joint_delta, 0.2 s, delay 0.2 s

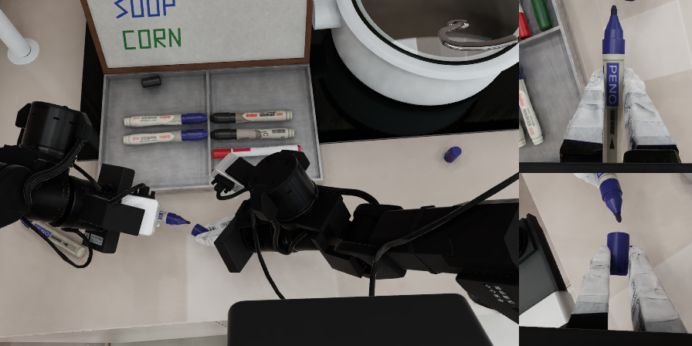R joints 56 119 -64 -18 16 17, 238 109 81, 12 80 -59, 73 -47 -50, 16. L joints -13 97 -53 26 -32 92, 264 181 85, 7 -57 -82, -94 24 -25, 15. Camera 99 39 684, 35 -1 -94, -3 -100 0

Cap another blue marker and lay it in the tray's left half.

R499497487512502498484 L500500500500500500485
